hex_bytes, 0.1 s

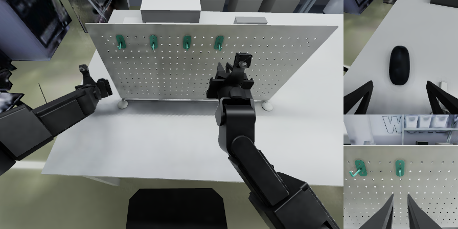R 145 307 335, 3 5 100, 100 0 -3, 20. L -339 539 454, -22 62 75, 96 0 28, 83. Base. Camera 622, 0 86 50, 100 0 0

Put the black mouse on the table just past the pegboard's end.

800800800800800800CC97E18047C67F27FC801293800800800
